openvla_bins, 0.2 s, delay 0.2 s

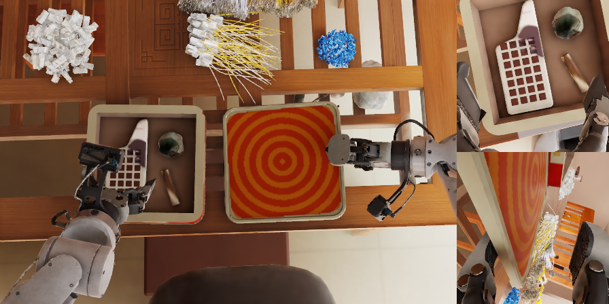R 205 5 1183, -94 -1 35, -34 -20 -92, 75. L -193 45 1112, 14 -52 84, 98 19 -4, 102. Camera 1223, 0 -20 -98

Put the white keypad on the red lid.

139 127 123 127 134 126 250 125 125 138 113 125 122 184
